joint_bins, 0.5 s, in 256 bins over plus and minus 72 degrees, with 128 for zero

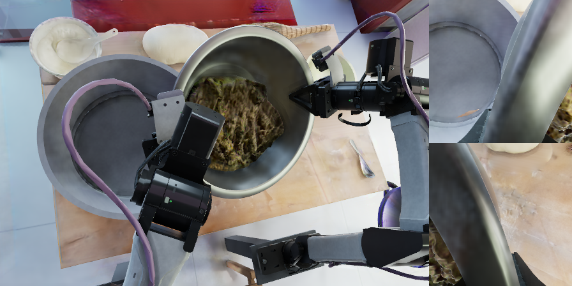R joints -12 96 99 -74 -33 -23, 370 -215 280, 39 47 -79, 36 -87 -34, 18. L joints -30 81 88 -64 -6 -33, 311 74 294, 53 -18 -83, 2 -97 23, 18. Camera 177 174 860, 18 -29 -94, -20 -95 25

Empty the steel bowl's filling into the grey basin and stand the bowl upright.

135 130 128 130 130 131 0 133 123 123 128 128 128 0
